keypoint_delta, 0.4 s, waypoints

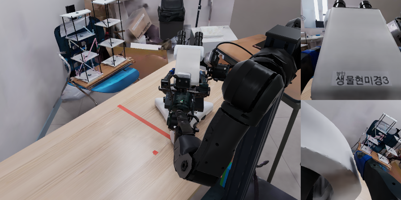R 146 522 889, -92 7 38, 31 -45 84, 34. L 126 465 769, 20 -36 91, 97 -2 -22, 85. Camera 768, 0 61 79, 100 0 0

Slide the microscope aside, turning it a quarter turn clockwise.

R488498497509484525488514469 L500501500483499505510498497
